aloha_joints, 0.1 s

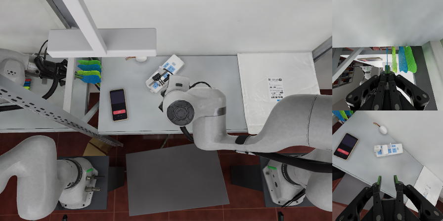R joints 57 5 9 -125 -36 136 53, 304 32 502, 44 2 -90, 58 -77 27, 45. L joints -84 -58 110 -137 11 135 -72, 448 473 359, 0 -78 -62, 100 0 0, 3. Camera 19 66 1364, 25 0 -97, -2 -100 0
[-1.466, -1.005, 1.924, -2.394, 0.190, 2.348, -1.260, 0.03, 0.987, 0.087, 0.166, -2.177, -0.630, 2.372, 0.920, 0.49]

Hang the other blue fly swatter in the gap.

[-1.481, -0.991, 1.930, -2.384, 0.197, 2.348, -1.266, 0.00, 0.987, 0.087, 0.166, -2.177, -0.630, 2.372, 0.920, 0.50]
